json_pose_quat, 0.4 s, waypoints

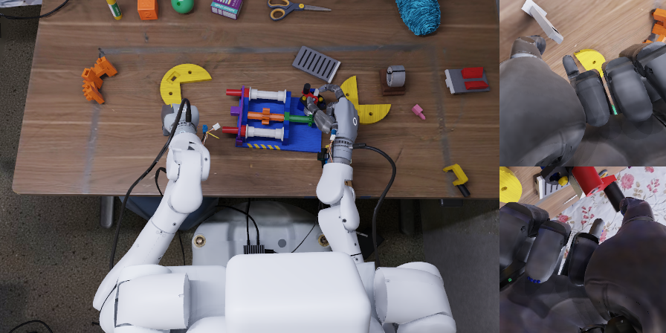R 527 -136 148, 68 54 -49, -62 79 1, 29, tips -57 -149 229, -55 -185 229, -25 -142 130, -7 -151 124, 12 -154 121. L 431 209 127, -8 25 -97, 93 36 2, 28, tips -53 146 226, -53 183 227, -20 146 129, -1 148 123, 18 153 118. Camera -14 54 1279, 29 -1 -96, -2 -100 0
{"right": {"position": [0.527, -0.136, 0.148], "rotation": [0.475, -0.280, 0.818, 0.166], "gripper": 0.029, "thumb": [-0.057, -0.149, 0.229], "index": [-0.055, -0.185, 0.229], "middle": [-0.025, -0.142, 0.130], "ring": [-0.007, -0.151, 0.124], "little": [0.012, -0.154, 0.121]}, "left": {"position": [0.431, 0.209, 0.127], "rotation": [0.102, -0.560, -0.818, -0.082], "gripper": 0.028, "thumb": [-0.053, 0.146, 0.226], "index": [-0.053, 0.183, 0.227], "middle": [-0.020, 0.146, 0.129], "ring": [-0.001, 0.148, 0.123], "little": [0.018, 0.153, 0.118]}}

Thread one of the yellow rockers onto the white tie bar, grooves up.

{"right": {"position": [0.527, -0.172, 0.145], "rotation": [0.425, -0.304, 0.840, 0.149], "gripper": 0.043, "thumb": [-0.060, -0.144, 0.231], "index": [-0.057, -0.191, 0.231]}, "left": {"position": [0.431, 0.210, 0.127], "rotation": [0.102, -0.559, -0.819, -0.083], "gripper": 0.031}}
